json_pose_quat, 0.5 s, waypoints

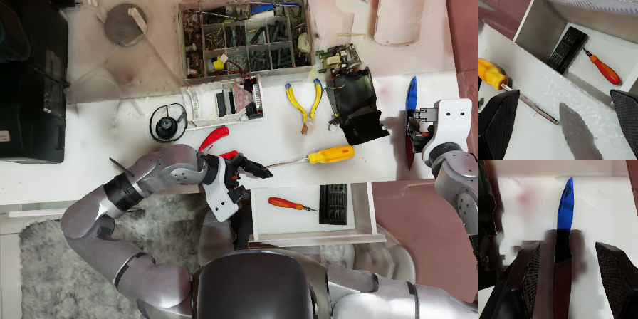R 272 -332 69, 69 -12 -71, -7 -99 10, 41. L 168 -6 37, -25 -75 -61, -47 64 -61, 70. Camera 151 -6 703, 11 5 -99, -6 -100 -5
{"right": {"position": [0.272, -0.332, 0.069], "rotation": [0.061, 0.925, -0.015, 0.374], "gripper": 0.041}, "left": {"position": [0.168, -0.006, 0.037], "rotation": [0.217, 0.170, -0.881, 0.386], "gripper": 0.070}}

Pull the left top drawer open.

{"right": {"position": [0.272, -0.331, 0.069], "rotation": [0.061, 0.925, -0.016, 0.374], "gripper": 0.040}, "left": {"position": [0.110, 0.182, -0.004], "rotation": [0.172, 0.400, -0.830, 0.349]}}
